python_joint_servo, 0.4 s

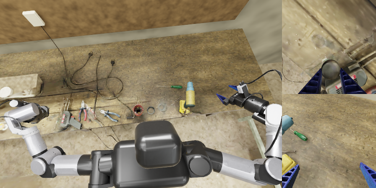R joints 58 -84 -58 -87 33 -58 20, 345 -524 227, 74 38 -56, 47 -88 2, 103. L joints -7 77 29 -76 61 97 63, 311 657 140, 21 25 -94, 74 -67 -1, 31. Camera 75 24 1083, 33 -2 -95, -9 -100 -1
right.servo_j([1.010, -1.469, -1.007, -1.522, 0.570, -1.008, 0.356])
right.gripper.move(0.103)
left.servo_j([-0.127, 1.352, 0.511, -1.325, 1.058, 1.693, 1.096])
left.gripper.move(0.031)

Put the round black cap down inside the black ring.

left.servo_j([-0.301, 1.251, 0.313, -1.378, 1.101, 1.666, 1.139])
left.gripper.move(0.000)
